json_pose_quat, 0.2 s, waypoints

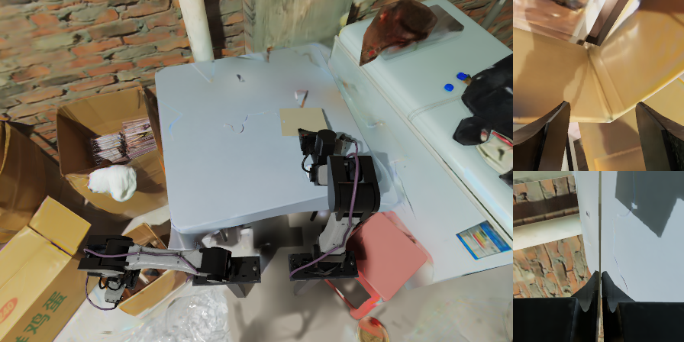R 451 -130 794, 94 1 -35, -35 -1 -94, 2. L 90 592 393, 6 26 -96, 19 94 27, 59. Camera -160 48 1639, 48 -1 -88, -5 -100 -2
{"right": {"position": [0.451, -0.130, 0.794], "rotation": [0.403, -0.584, 0.578, -0.403], "gripper": 0.002}, "left": {"position": [0.090, 0.592, 0.393], "rotation": [0.017, 0.100, 0.986, 0.134], "gripper": 0.059}}

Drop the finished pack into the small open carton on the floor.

{"right": {"position": [0.498, -0.123, 0.790], "rotation": [0.450, -0.556, 0.546, -0.436], "gripper": 0.000}, "left": {"position": [0.103, 0.608, 0.466], "rotation": [-0.001, 0.156, 0.972, 0.177], "gripper": 0.066}}
